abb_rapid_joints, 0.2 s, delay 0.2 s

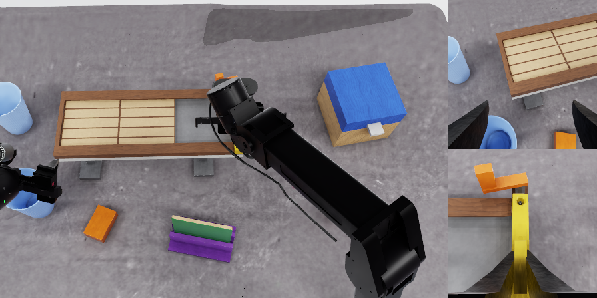R joints 34 108 88 -33 21 26, 448 -99 133, 65 -1 -76, -2 -100 0, 10. L joints -2 61 59 -40 9 9, 311 262 233, 73 -22 -64, -28 -96 0, 72. Camera -13 -14 928, 43 -6 -90, -6 -100 4
T_ROB_R: MoveAbsJ [33.7,108.0,88.4,-33.3,20.9,26.5], vmax, fine, tool0;
T_ROB_R: g_MoveTo 10.0;
T_ROB_L: MoveAbsJ [-2.4,60.5,59.0,-39.6,8.9,8.6], vmax, fine, tool0;
T_ROB_L: g_MoveTo 71.7;

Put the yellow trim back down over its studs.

T_ROB_R: MoveAbsJ [33.7,108.1,88.2,-33.2,20.9,26.5], vmax, fine, tool0;
T_ROB_R: g_MoveTo 34.4;
